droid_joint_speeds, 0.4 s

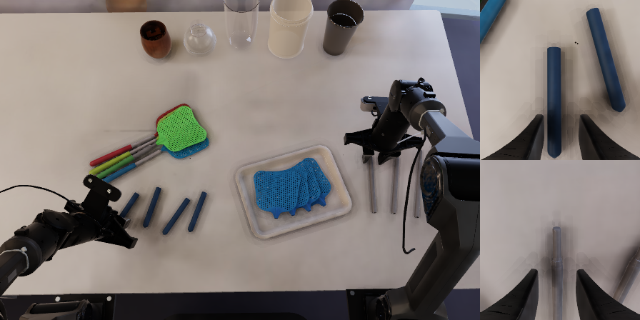R joints -2 118 -75 1 61 -1, 342 -324 22, -15 1 -99, -8 -100 0, 29. L joints 3 77 -15 -52 20 81, 202 251 25, 33 -23 -92, -51 -86 3, 29. Camera 2 -7 858, 38 -1 -93, -1 -100 0

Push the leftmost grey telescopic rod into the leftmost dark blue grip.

[0.00, 0.04, 0.02, 0.00, -0.06, 0.00, 0.72, -0.01, 0.13, 0.03, -0.49, -0.07, 0.49, 0.72]
